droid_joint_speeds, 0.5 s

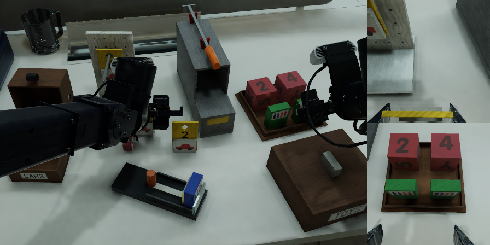R joints 3 85 58 -16 -5 -4, 417 -261 121, 69 12 -71, 17 -99 -1, 59. L joints -32 116 81 -6 -17 -13, 488 65 80, 75 -13 -65, -16 -99 1, 50. Camera -37 54 602, 67 -10 -73, -14 -99 0

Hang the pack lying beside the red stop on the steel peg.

[0.00, 0.00, 0.00, 0.00, 0.00, 0.00, 0.32, 0.11, -0.41, -0.05, -0.33, 0.08, 0.09, 0.92]
